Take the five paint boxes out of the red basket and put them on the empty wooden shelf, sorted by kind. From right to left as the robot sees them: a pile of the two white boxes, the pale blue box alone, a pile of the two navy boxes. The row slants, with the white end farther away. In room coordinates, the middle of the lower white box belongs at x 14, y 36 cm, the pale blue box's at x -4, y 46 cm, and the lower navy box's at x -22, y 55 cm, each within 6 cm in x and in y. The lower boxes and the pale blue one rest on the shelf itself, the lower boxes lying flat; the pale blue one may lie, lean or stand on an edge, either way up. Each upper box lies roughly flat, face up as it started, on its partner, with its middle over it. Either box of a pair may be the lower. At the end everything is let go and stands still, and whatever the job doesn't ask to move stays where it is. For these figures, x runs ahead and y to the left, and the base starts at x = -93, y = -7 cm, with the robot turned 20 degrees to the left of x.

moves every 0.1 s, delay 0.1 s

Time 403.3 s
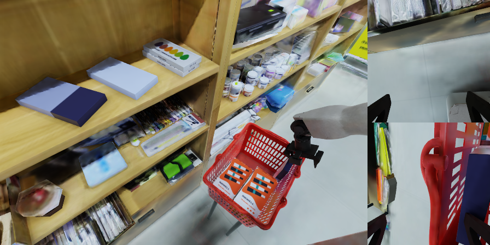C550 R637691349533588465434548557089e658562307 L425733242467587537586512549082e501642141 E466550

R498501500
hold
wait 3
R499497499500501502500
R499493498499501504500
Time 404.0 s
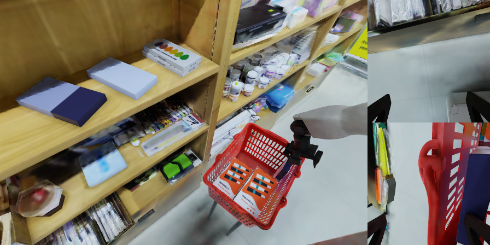C550 R636691349531588465433546558089e658561307 L425733242467587537586512549082e501642141 E466550

R495492506501501504492
R491492514502500503492
R483503517504500505484
R477511520505500507484
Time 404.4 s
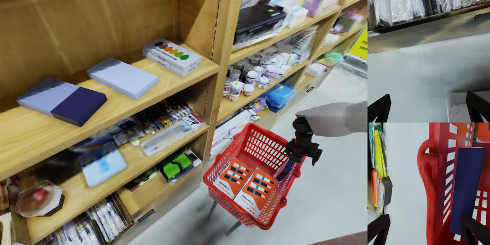C550 R634690352526591468431541560075e659560307 L425733242467587537586512549082e501642141 E466550

R484510511503500504484
R493505501500500501486
R499501499500500500491
hold
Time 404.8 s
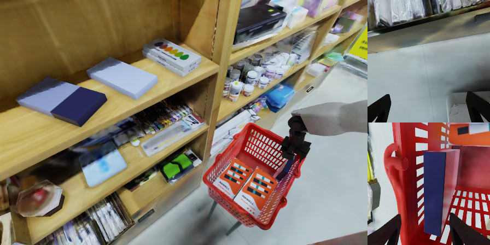C550 R628692355521593470429536561052e658563308 L425733242467587537586512549082e501642141 E466550

hold
hold
hold
R497507502499499498500
R493514504498499498500
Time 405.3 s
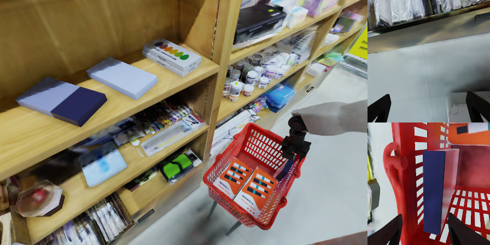C550 R630692355523593470430537561052e657564308 L425733242467587537586512549082e501642141 E466550

R491519502
R491520499
R497517499
R500517500
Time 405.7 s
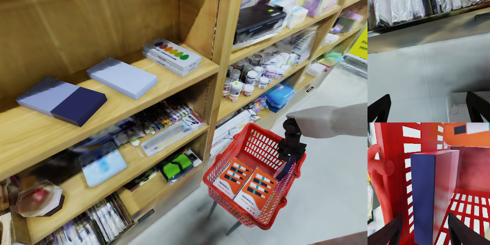C550 R627698356523592469430538560052e655570309 L425733242467587537586512549082e501642141 E466550

R494512504
R487508507501499502500
R481509510502499503492
R481511513503500504492
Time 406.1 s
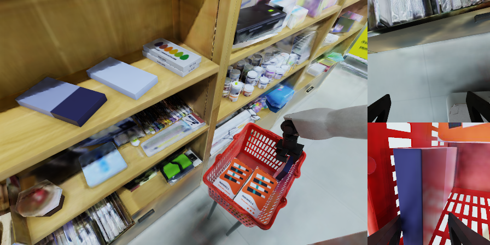C550 R626702358523592470430537560049e653574310 L425733242467587537586512549082e501642141 E466550

R479513515503500505486
R481512513503499505490
R486508508502500503484
R491504504500500501484
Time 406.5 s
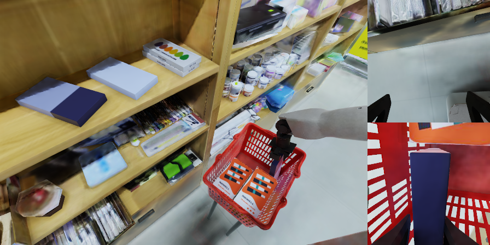C550 R619705363517595474428530562028e651578310 L425733242467587537586512549082e501642141 E466550

R497502502500500500484
R498502501500500500485
R499502500500500500492
R499502500500500500492
